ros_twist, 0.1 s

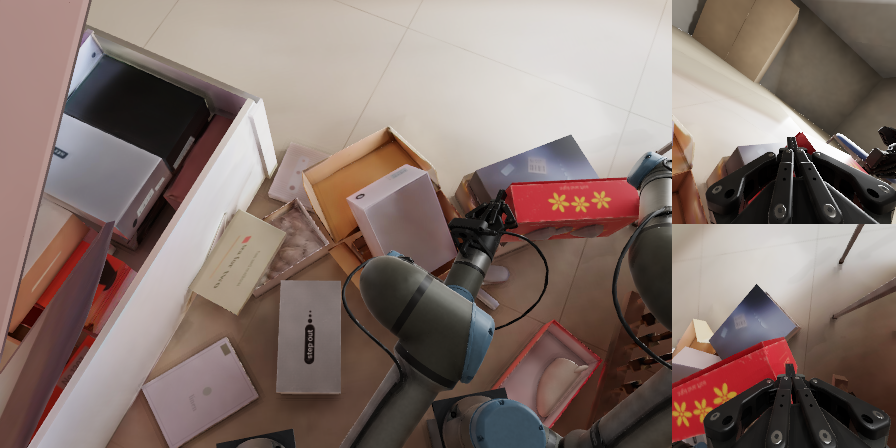R 430 -748 374, 26 15 -95, -49 -83 -27, 0. L 501 -420 382, 79 -61 -7, -46 -65 60, 0. Camera 52 63 1579, 35 -7 -93, -18 -98 0

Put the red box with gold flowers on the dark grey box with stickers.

right_twist: {linear: {x: 0.053, y: -0.001, z: -0.039}, angular: {x: 0.24, y: 0.37, z: -0.10}}
right_gripper: {position: 0.000}
left_twist: {linear: {x: 0.029, y: 0.001, z: -0.082}, angular: {x: 0.06, y: 0.56, z: -0.01}}
left_gripper: {position: 0.000}
